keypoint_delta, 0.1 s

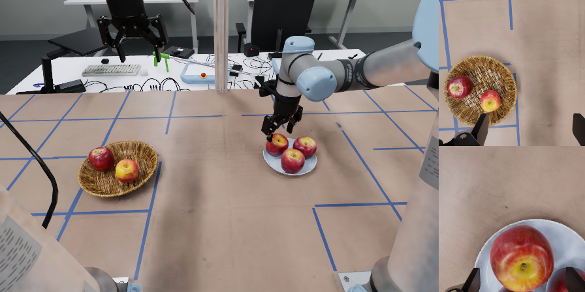R 203 539 634, 0 100 0, 86 0 51, 88. L -199 249 592, 1 100 7, 100 -1 -3, 88. Camera 625, -1 68 74, 100 1 0

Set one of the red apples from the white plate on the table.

R501522500502500497498500503
